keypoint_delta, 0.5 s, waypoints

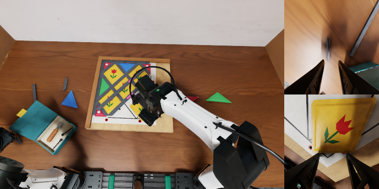R 50 660 216, -8 99 7, 67 0 75, 64. L -547 681 116, -16 93 33, 67 -14 73, 32. Camera 751, 1 90 43, 100 -2 0

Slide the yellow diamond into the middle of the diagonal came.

R500498501496500497503500503 L500501498501500504496501497
